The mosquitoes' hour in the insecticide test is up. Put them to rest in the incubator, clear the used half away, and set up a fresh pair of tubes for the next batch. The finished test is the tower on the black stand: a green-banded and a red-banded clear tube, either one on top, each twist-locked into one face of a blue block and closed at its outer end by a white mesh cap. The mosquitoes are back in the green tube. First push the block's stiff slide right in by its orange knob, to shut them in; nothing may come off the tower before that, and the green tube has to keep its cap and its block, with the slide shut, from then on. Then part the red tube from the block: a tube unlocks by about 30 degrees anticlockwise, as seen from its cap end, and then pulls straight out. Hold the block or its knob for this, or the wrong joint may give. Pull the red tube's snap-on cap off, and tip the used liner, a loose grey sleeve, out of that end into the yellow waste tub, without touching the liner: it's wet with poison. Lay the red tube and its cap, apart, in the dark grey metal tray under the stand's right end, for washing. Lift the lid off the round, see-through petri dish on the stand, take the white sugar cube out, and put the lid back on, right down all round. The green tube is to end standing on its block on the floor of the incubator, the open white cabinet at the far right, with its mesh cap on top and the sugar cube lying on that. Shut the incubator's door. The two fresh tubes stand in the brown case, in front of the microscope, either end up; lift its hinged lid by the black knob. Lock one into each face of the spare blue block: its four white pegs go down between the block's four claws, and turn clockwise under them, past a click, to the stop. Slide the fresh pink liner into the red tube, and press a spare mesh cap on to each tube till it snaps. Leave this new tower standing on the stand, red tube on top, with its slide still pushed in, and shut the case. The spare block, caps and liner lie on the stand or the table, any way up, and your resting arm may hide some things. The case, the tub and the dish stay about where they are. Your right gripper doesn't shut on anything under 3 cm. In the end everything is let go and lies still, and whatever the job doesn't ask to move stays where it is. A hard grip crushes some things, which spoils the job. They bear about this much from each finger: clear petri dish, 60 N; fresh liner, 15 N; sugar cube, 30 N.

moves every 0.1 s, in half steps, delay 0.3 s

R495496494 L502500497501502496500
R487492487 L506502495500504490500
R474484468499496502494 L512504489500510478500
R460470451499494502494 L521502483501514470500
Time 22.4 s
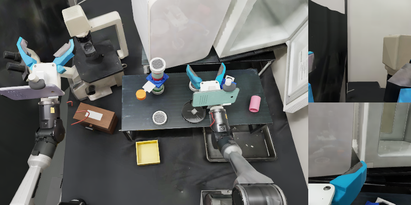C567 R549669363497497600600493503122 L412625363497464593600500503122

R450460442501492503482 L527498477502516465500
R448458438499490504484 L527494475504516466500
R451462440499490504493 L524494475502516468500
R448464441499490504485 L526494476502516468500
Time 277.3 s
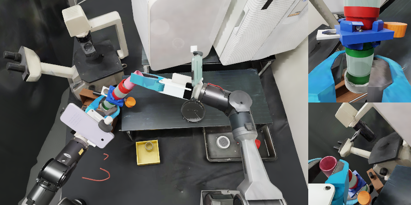C567 R482635329411513543539572558034 L458672326539540583574541446033

R504508515
R503512514
R500516514501504498500
R497518512502502497500
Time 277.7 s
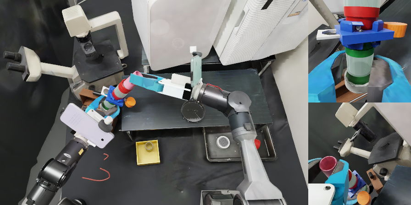C567 R482635329411513543539571559034 L458672326539540583574541446033

R495518511506502495500
R494516508510500492500
R491516506514500490500
R491516503516498487500
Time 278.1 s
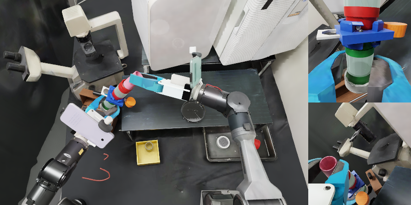C567 R482636330411512544539569561034 L458672326539540583574541446033

R489516502516498487500
R490514500519498486500
R490514500520498485500
R491512499520498485500
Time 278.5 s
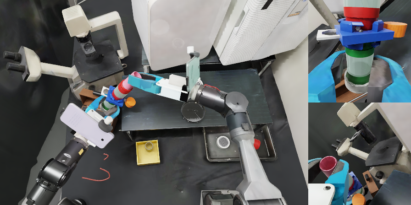C567 R481637329411513544542562567034 L458673326538540583573541446033

R489510498520498485500
R489506498520498485500
R489506498522498486500
R491508499514498490500
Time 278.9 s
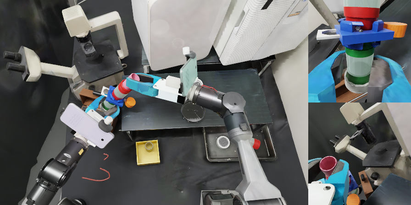C567 R479638329411514543544551574034 L458673326538540583573541446033

R490510500509500494500
R492512502
R494510501
R498504503
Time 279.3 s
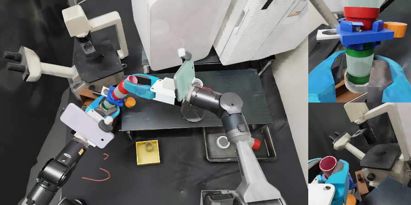C567 R477639328411515543545543578034 L458673326538540583573541446033

hold
hold
R499500502501500498520
R499500502501500498520
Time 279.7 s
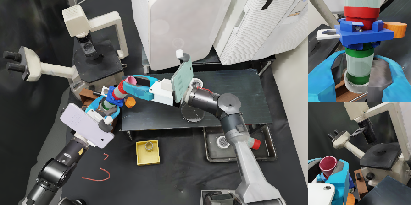C567 R477641328411516543545542578034 L458673326538540583573541446033

R501500503501500498509
hold
hold
hold
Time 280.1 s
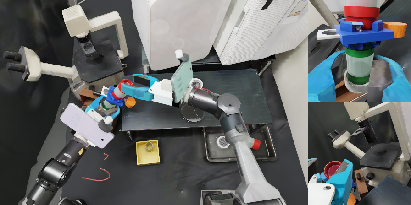C567 R476641328411516543545542579053 L458672326538540583573541446033

R509496501
R517494497
R534486489
R548476482
